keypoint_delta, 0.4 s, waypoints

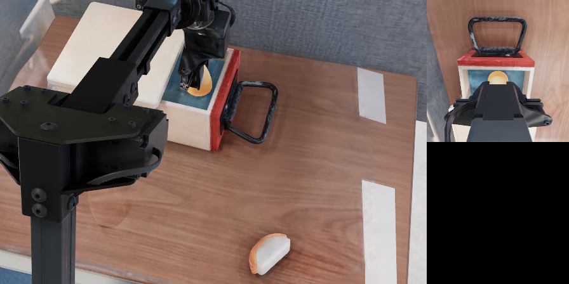R -21 515 430, 0 100 2, -27 2 -96, 25. Camera 612, 0 85 53, 100 0 0

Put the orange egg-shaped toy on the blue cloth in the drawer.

R500505500506500522492499472
